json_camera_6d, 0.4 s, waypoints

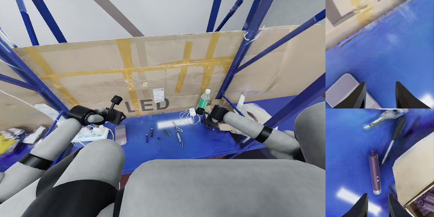R 321 96 695, 16 45 88, 56 -77 29, 18. L -242 49 618, 28 11 95, 91 30 -30, 26. Base. Camera 652, -1 -70 -72
{"right": {"position": [0.321, 0.096, 0.695], "rotation": [-0.810, -0.447, 0.378, 0.563, -0.775, 0.289], "gripper": 0.018}, "left": {"position": [-0.242, 0.049, 0.618], "rotation": [0.317, -0.948, 0.021, 0.906, 0.296, -0.303], "gripper": 0.026}, "base": [0.000, 0.000, 0.000]}

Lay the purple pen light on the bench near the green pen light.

{"right": {"position": [0.320, 0.106, 0.703], "rotation": [-0.781, -0.480, 0.401, 0.602, -0.750, 0.275], "gripper": 0.019}, "left": {"position": [-0.241, 0.049, 0.619], "rotation": [0.317, -0.948, 0.021, 0.906, 0.296, -0.303], "gripper": 0.026}, "base": [0.000, 0.000, 0.000]}
